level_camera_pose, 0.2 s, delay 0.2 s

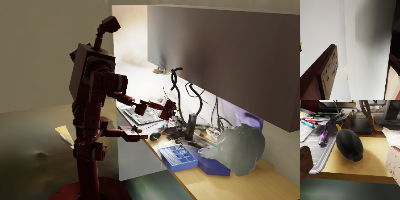R -44 798 1570, 85 26 45, 47 1 -88, 74. L 209 778 1844, 89 40 22, -38 91 -14, 31. Camera 858, 0 34 94, 100 0 0
R489700643585526545547501412074 L552694711589540522462591486031

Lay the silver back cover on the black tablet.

L552699711580558518446581479066
